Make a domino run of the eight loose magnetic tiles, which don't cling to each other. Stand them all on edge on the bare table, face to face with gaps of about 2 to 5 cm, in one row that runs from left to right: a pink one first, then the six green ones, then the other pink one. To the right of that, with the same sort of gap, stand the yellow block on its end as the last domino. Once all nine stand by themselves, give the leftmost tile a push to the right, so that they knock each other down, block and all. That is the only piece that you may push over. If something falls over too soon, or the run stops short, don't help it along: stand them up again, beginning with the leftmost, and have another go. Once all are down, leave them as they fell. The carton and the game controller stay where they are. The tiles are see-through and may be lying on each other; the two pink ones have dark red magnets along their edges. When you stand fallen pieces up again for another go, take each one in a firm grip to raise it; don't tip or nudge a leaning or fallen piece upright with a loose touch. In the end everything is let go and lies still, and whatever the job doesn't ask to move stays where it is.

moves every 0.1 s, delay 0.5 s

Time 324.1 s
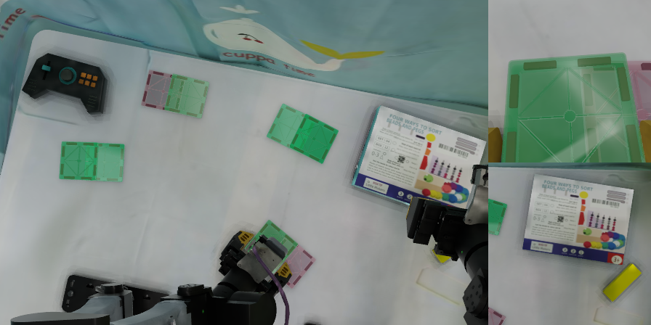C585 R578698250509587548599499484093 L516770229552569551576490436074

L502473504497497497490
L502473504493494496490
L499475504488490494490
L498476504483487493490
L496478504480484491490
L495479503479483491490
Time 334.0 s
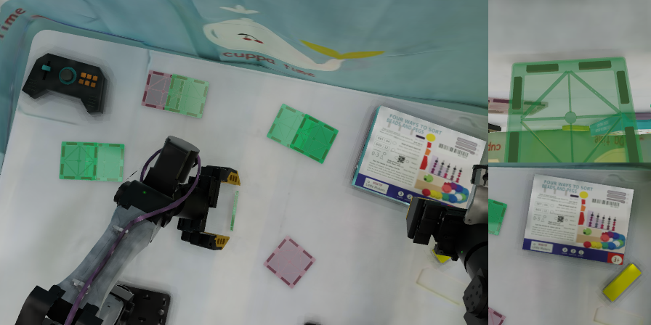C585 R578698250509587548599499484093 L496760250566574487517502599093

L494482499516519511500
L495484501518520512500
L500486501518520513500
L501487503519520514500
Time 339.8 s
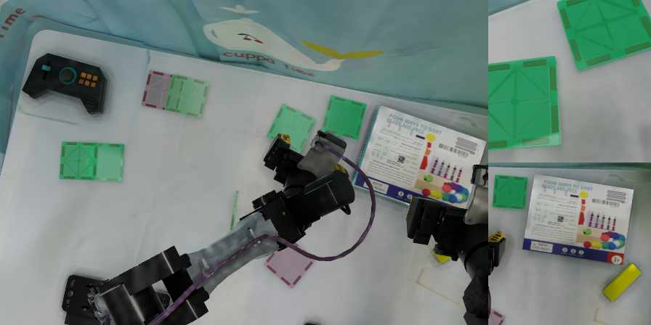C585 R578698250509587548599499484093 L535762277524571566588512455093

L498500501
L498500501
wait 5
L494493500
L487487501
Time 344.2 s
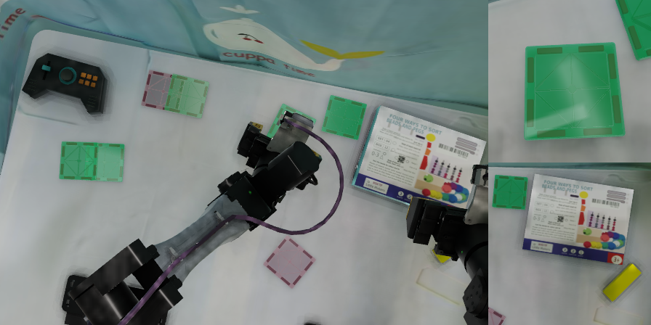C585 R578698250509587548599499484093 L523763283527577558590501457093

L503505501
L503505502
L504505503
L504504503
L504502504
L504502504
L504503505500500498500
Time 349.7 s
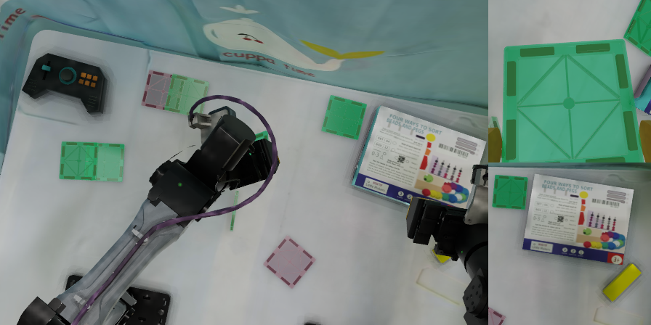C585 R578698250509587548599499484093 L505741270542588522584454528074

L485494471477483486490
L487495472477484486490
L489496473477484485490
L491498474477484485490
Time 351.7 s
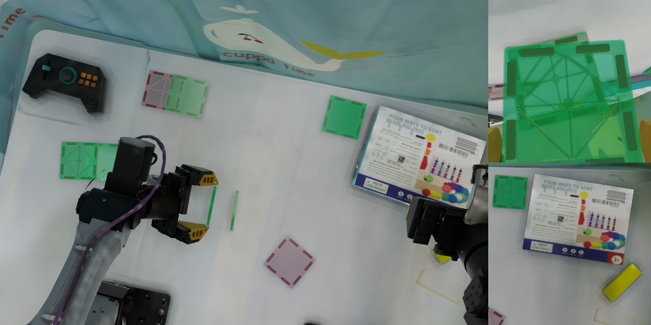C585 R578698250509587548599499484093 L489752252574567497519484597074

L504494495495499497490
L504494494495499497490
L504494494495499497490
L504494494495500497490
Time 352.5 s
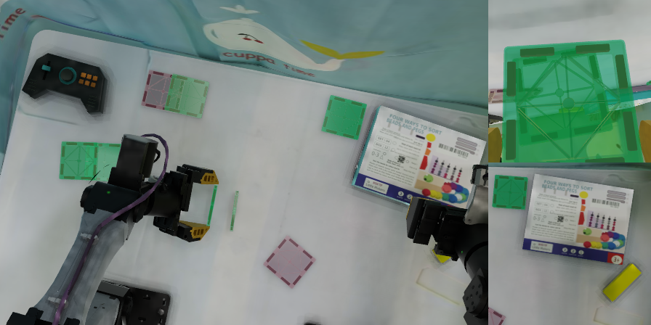C585 R578698250509587548599499484093 L489754252574567494518489598074

L504494493495500497490
L503494494495499498490
L502495496496499498490
L501496497
L500497497
L500497497
L500498497
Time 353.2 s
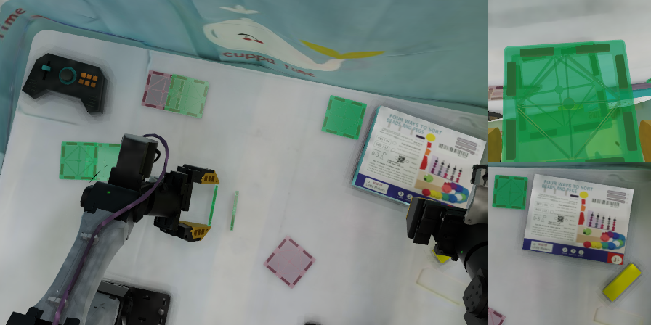C585 R578698250509587548599499484093 L489754252575566493518490598074

L500498497
L500498497
L500498497
L500498497
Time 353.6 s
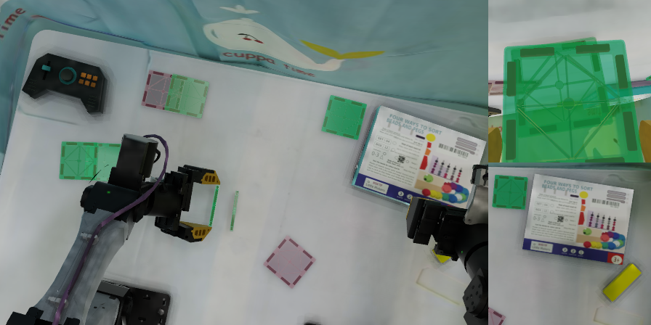C585 R578698250509587548599499484093 L490753252576565493517491598074

L499498497
L499498497
L499498497
L500498497
L500498498
L500501497
L500504496498501500490
L501506496
L501509496496501501490
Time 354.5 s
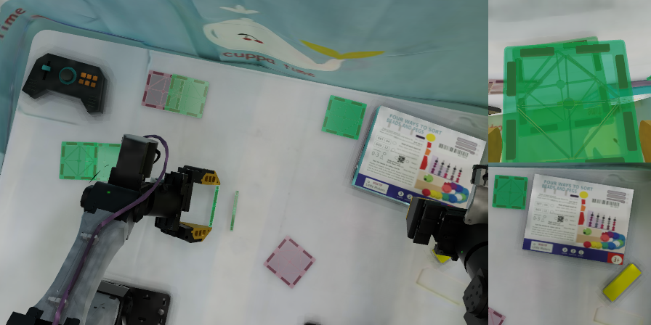C585 R578698250509587548599499484093 L490753252576565492517491598074

L500511496495501501490
L500511496495501501490
L500509497496501501490
L501507498497501501490
L501507498
L501506499497501501490
L501506499
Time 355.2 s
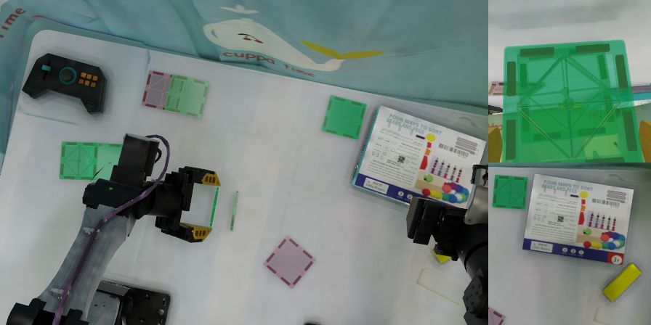C585 R578698250509587548599499484093 L490756251575565489517497598074

L501507499497501501490
L501506500
L500508500497501502490
L500500500500500500490
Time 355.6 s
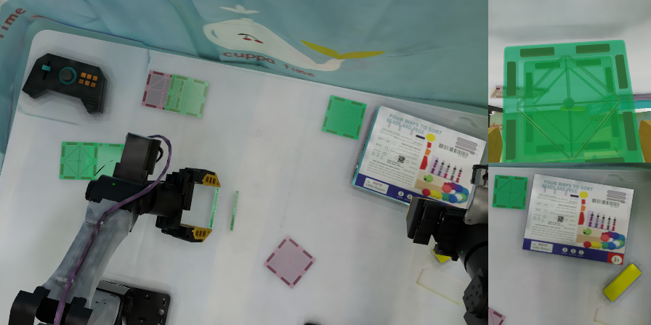C585 R578698250509587548599499484093 L489758251575565487517500599074

L500500500
hold
hold
L499501500500500501520
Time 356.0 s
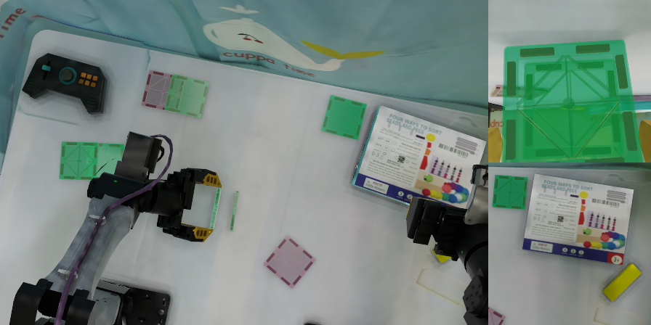C585 R578698250509587548599499484093 L490758251576564485517502598074

L499500500500500501520
L499500500500500501514
L499501499
L499501500
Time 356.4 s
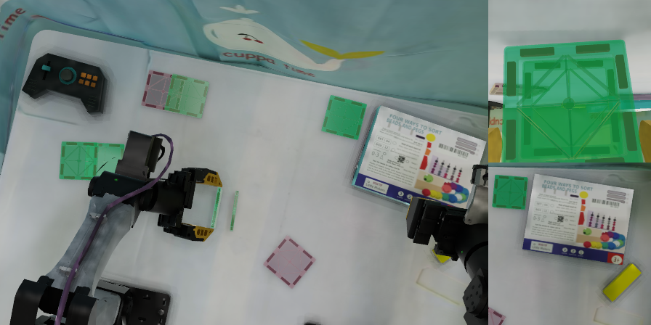C585 R578698250509587548599499484093 L490758251576563485517502598074

L499500500
L493497501
L486494502
L480488502
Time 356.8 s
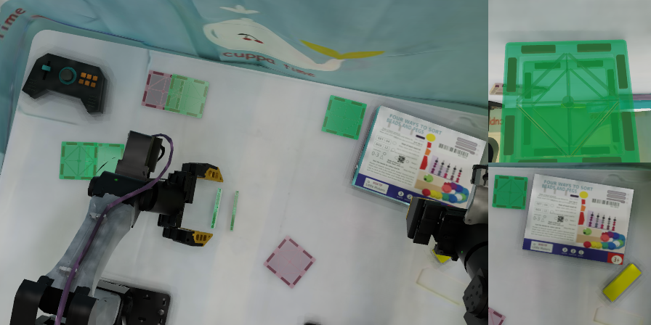C585 R578698250509587548599499484093 L490758251576563485517503598092

L477483504
L482479501504505502500
L486478498506509504500
L492478497510513508500
L494478499515515512500
L499479501518517514500
L503481502519518516500
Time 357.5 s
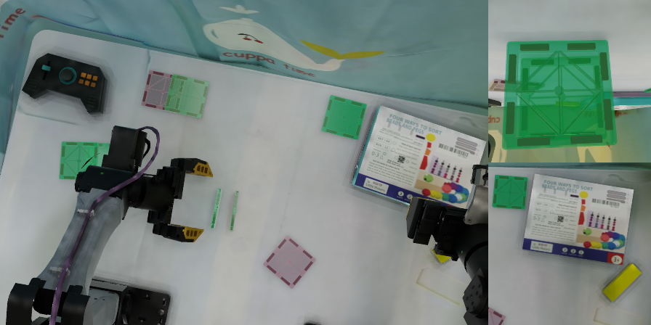C585 R578698250509587548599499484093 L485754254576563488515501599092

L508484505519518517500
L510485508520517517500
L514486511521517517500
L516487515521516517500
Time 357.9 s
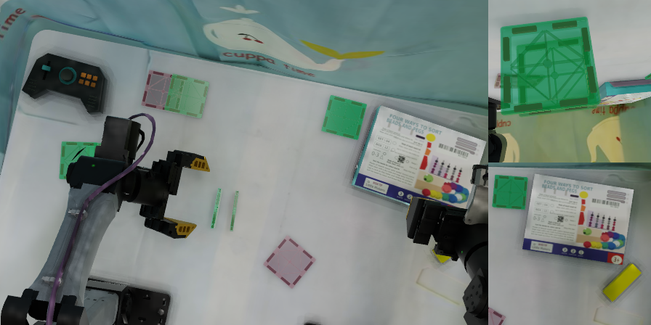C585 R578698250509587548599499484093 L485747256572569487526490596092

L519490518522516518500
L521494521521515518500
L523499523521514519500
L525500525522514519500
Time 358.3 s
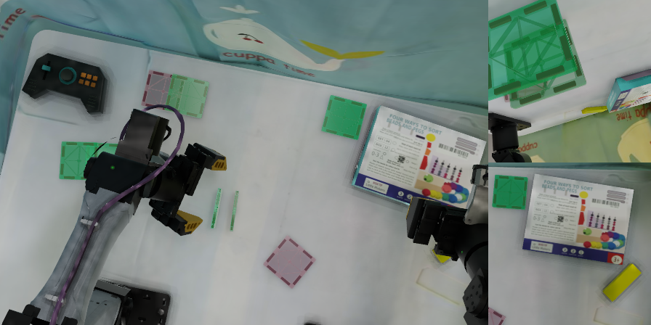C585 R578698250509587548599499484093 L491741257561578489545478587092

L527501528523514518500
L529501530524515517500
L529503532525515517500
L531503533526515517500
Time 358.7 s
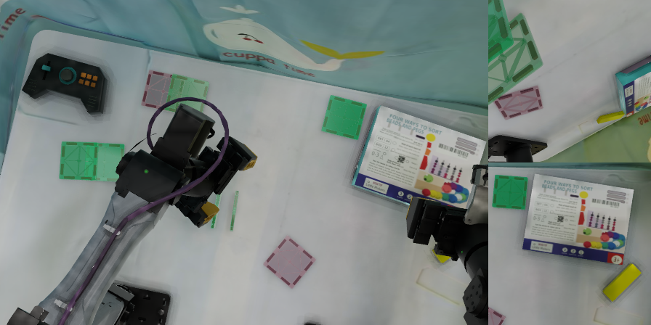C585 R578698250509587548599499484093 L502737261550587495562469572092

L532504534527515517500
L533505535527516516500
L532507536527516516500
L532507537528516516500
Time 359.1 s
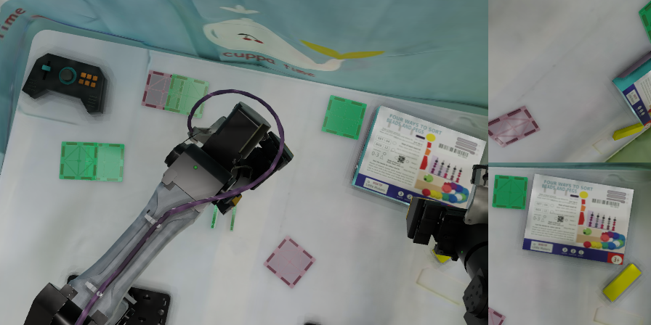C585 R578698250509587548599499484093 L512737265540592501574467558092

L532508537529516515500
L532509536529516515500
L530510536529516515460
L529510537529517515460
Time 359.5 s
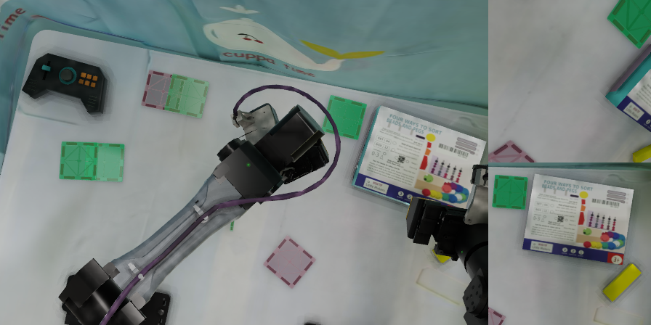C585 R578698250509587548599499484093 L526739271528595514588469536092

L526511536529517514460
L525511536530517514467
L522512535530517514477
L521512535530517514493
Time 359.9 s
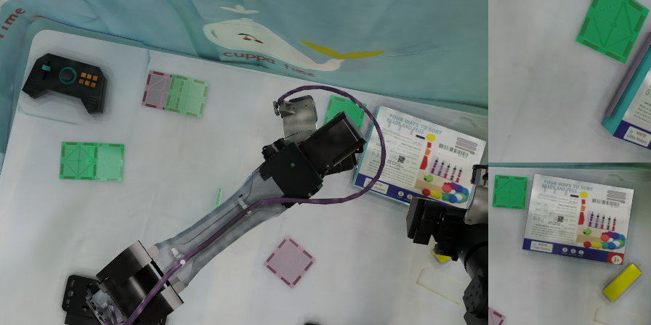C585 R578698250509587548599499484093 L536744277520594528596475515073

L517515533527514512500
L511517530524511511500
L505515524519507510500
L504514521515504507500
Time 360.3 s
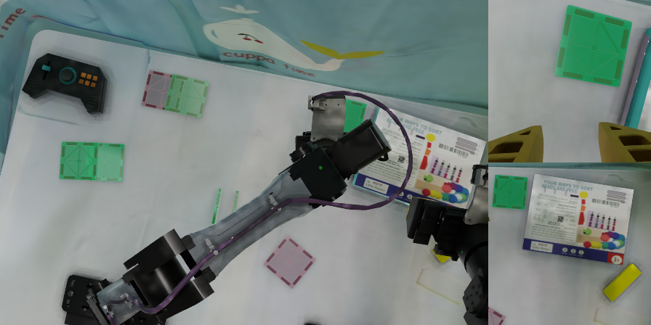C585 R578698250509587548599499484093 L543751282516589542599485493021

L503511519512502505500
L502512518510501504500
L500513517509500505500
L498512515508499505500
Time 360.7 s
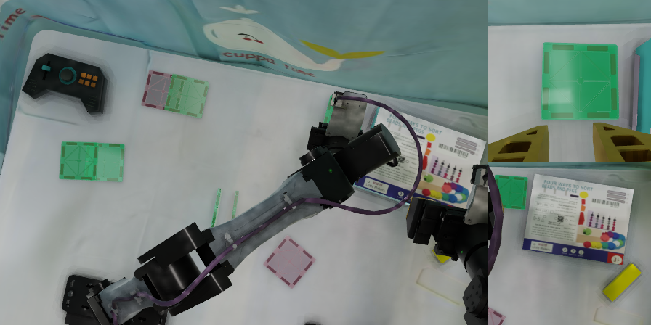C585 R578698250509587548599499484093 L547756288517583554597494478021

L497511514508498505500
L497510515508498504500
L497511516508498504500
L497512516508498505500
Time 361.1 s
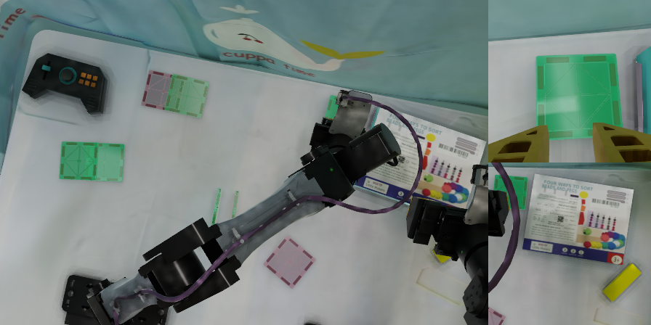C585 R578698250509587548599499484093 L549758289518581556597495475021

L496511514508499505500
L495508513507498505500
L495504513508498504500
L495504513508498504500
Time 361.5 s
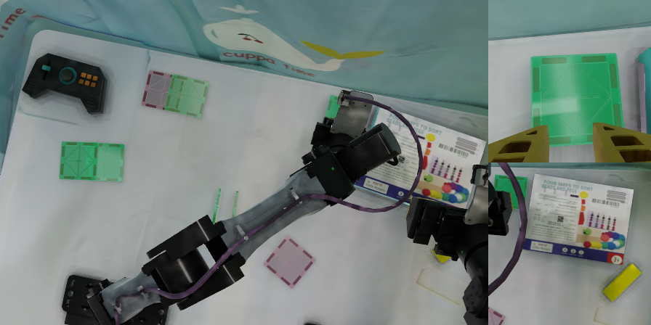C585 R578698250509587548599499484093 L550760290519580557597495475021

L495504513508498504500
L494504513507498505500
L494504512507498505500
L494504512507498505500
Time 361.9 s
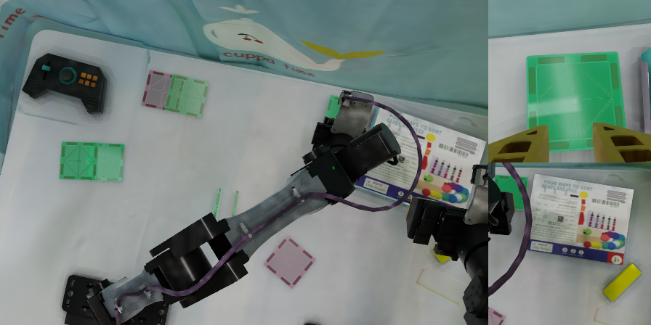C585 R578698250509587548599499484093 L551762290518580556596496474021

L494504512507498505500
L494504513507498505500
L494504512507498505500
L495503511507498504500
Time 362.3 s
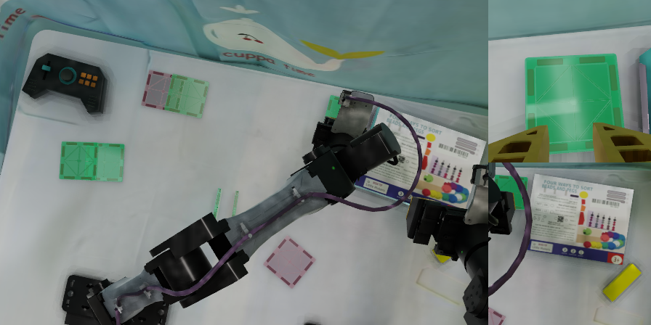C585 R578698250509587548599499484093 L551762290519580557596496474021

L495501511506498503500
L495501511506498503500
L495502510506498503500
L495502510506498503500
L495502510505498503500
L494502510505498503500
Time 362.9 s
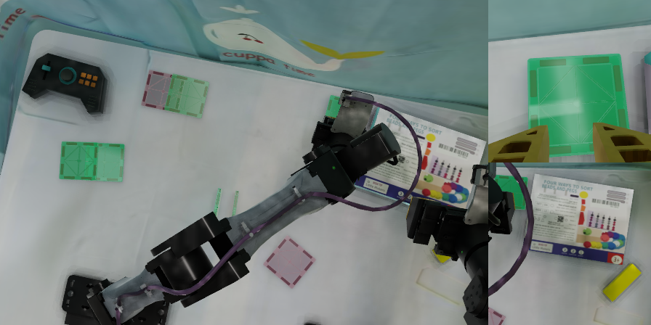C585 R578698250509587548599499484093 L551763291518580558596497474021

L494502509505498503500
L494502509505498503500
L494502509505498503500
L494502509505498503500
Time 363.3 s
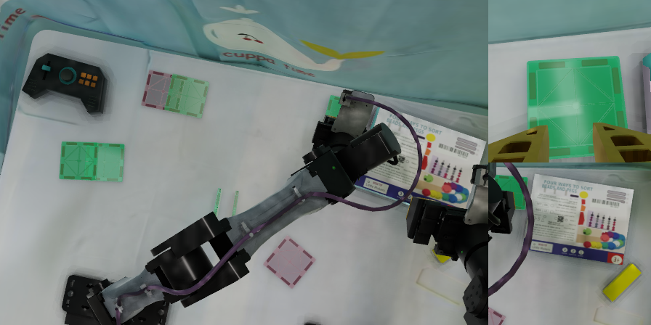C585 R578698250509587548599499484093 L551763291518579558596497474021

L494502510505498503500
L495502509505498503500
L496502507503498502500
L496503506502498502500
L497503505502498502500
L497503505502498502500
L497502505
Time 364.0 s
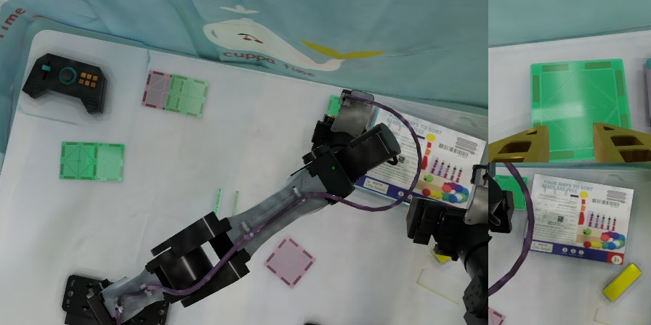C585 R578698250509587548599499484093 L550762292517578560597499474021

L498500504
L498500504
L498500504
L498503506
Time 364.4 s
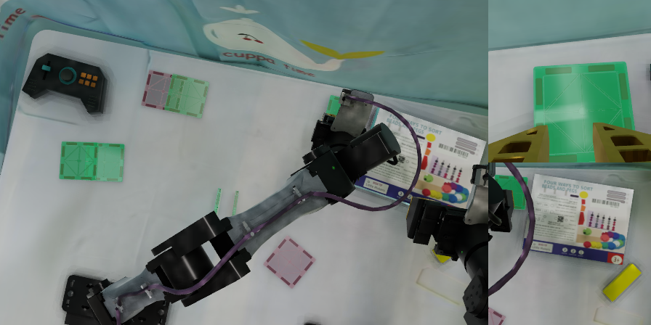C585 R578698250509587548599499484093 L550763292516578561597500474021

L498505507
L498506508
L498506509
L498506511
L499505510503499500500
L500506510503499500500
L501506510
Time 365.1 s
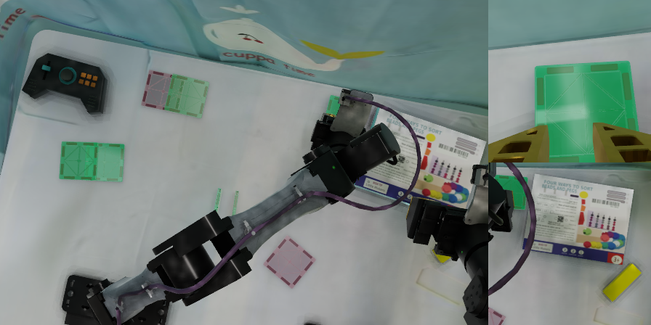C585 R578698250509587548599499484093 L550764293515578561597501475021

L500507509
L499507509
L499506510
L500503510
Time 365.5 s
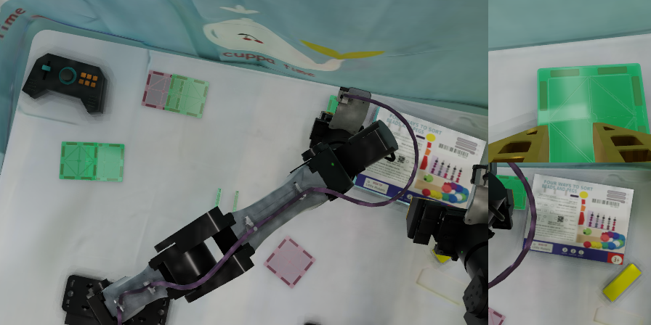C585 R578698250509587548599499484093 L550766294515578561597501475021

L500504509
L501504507
L501505506
L500506506
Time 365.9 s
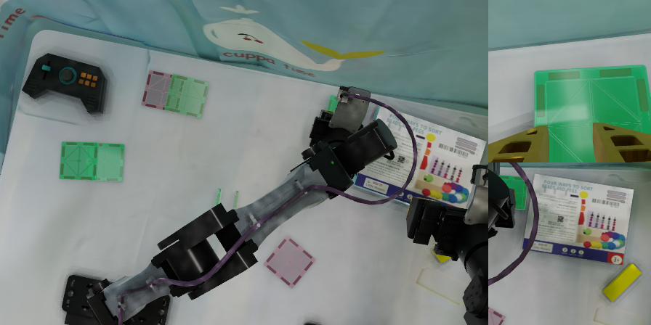C585 R578698250509587548599499484093 L550769295515578561597501475021

L499509505
L498511504
L497513504
L500500500500500500500
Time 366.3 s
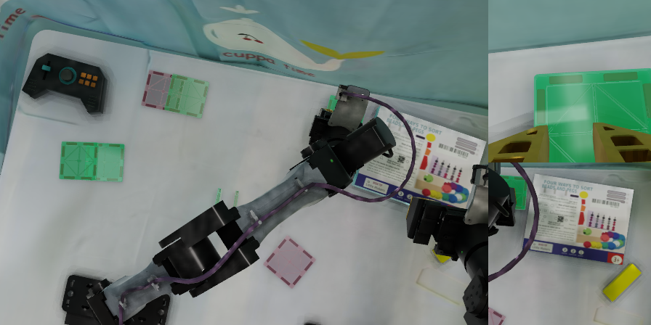C585 R578698250509587548599499484093 L550769296515577562597501475021

L500500500
hold
hold
L498502500
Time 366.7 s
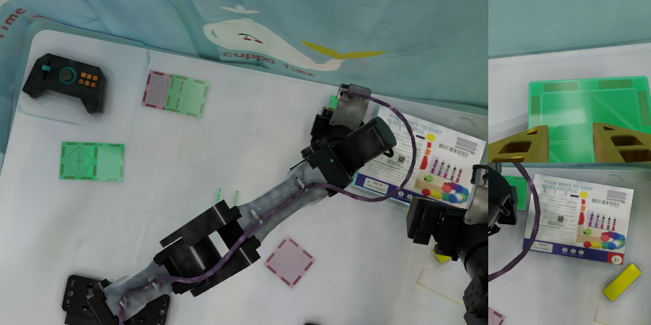C585 R578698250509587548599499484093 L551770297517576563597499475021

L497505500
L493505501
L489506501
L483506501
L477506501
L471506502497500502500
L468506502496499503500
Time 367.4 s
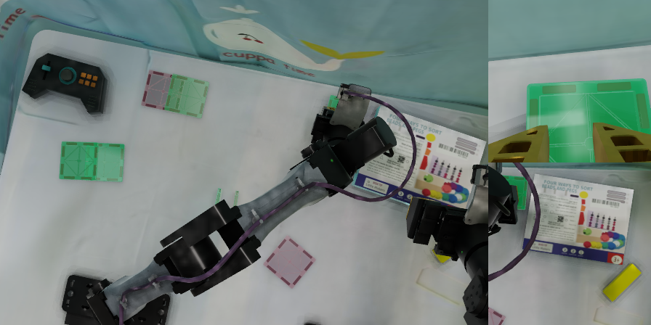C585 R578698250509587548599499484093 L551770297517576563597499475021

L468506500496500503500
L472505498496501503500
L475505496495501504500
L478505496495501504500
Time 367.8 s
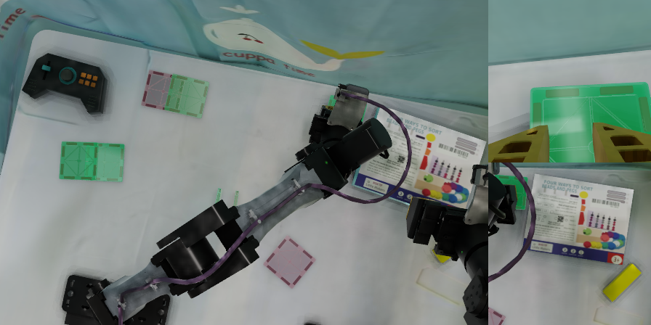C585 R578698250509587548599499484093 L549769298519573566597497475020

L482498495495501504500
L484490494495502504500
L488479483494502505540
L493467472494501504540
